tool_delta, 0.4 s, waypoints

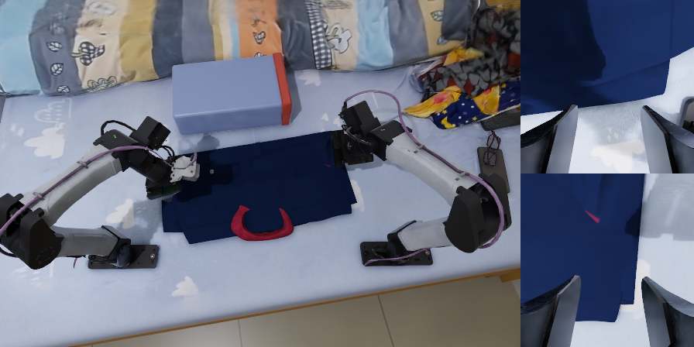R 239 866 469, -12 90 43, 98 5 17, 55. L -274 861 376, 41 91 -4, 2 -5 -100, 56. Camera 983, -2 90 44, 100 2 0

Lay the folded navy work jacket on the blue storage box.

R540514506494509499501 L492463483526504459500
